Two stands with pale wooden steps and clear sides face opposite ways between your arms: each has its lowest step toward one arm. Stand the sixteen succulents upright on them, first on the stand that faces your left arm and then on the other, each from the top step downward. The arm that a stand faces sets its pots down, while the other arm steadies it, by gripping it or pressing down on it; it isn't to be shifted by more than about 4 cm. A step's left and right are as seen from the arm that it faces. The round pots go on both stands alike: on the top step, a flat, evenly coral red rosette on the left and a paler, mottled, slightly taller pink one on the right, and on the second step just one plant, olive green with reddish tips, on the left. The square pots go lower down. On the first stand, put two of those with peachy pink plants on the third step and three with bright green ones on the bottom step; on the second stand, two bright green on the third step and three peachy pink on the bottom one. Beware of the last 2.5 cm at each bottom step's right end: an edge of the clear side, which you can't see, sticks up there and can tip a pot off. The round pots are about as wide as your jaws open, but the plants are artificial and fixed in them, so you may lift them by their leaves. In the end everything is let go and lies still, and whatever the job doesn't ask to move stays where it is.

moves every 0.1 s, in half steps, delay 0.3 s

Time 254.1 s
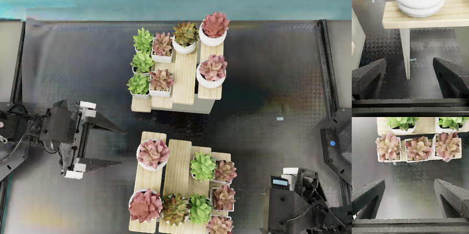C572 R547649250455589506512499599060 L479662281592538492491501400060

done
